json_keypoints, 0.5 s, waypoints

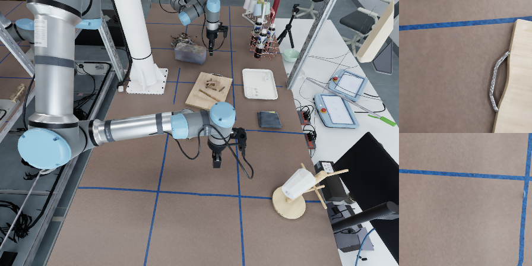R 457 -707 224, -2 10 -100, 4 -99 -10, 88. L 433 127 160, 2 0 -100, -9 -100 0, 30. Camera 409 -1132 990, -2 57 -82, 100 5 0
{"right": {"points": [458.6, -718.3, 343.8, 454.3, -653.3, 229.6, 459.1, -760.3, 219.2]}, "left": {"points": [431.5, 126.9, 279.5, 431.2, 101.8, 159.6, 435.5, 151.3, 159.5]}}

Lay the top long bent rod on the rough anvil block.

{"left": {"points": [423.0, -37.2, 252.1, 421.9, -61.7, 132.1, 425.0, -12.4, 132.2]}}
